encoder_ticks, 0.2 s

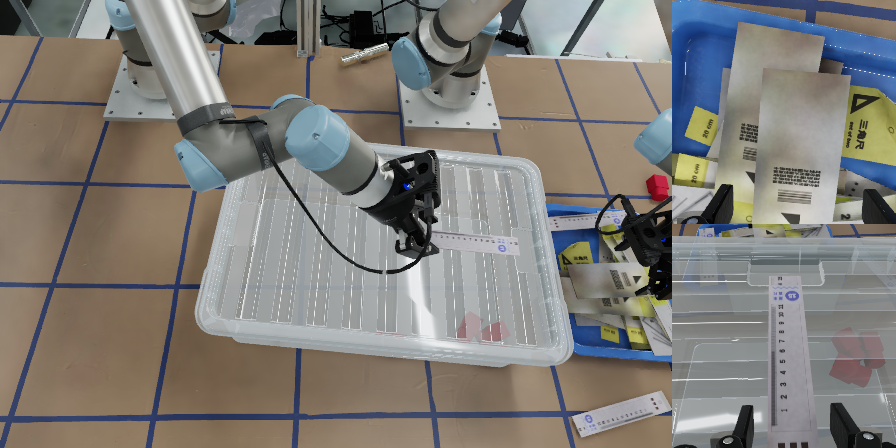R joints 117 -59 92 -150 -56 -49, 524 217 184, 7 67 -74, 100 -9 0, 56. L joints -53 -113 -102 -54 92 121, 549 624 92, 0 3 -100, -100 -9 0, 88. Camera 870 7 830, -49 6 -87, 2 100 6
3384,1376,3099,338,1416,1492,56,1440,767,888,1433,3089,3421,88

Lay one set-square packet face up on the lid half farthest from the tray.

3384,1376,3099,338,1416,1492,56,1439,746,874,1464,3092,3460,88
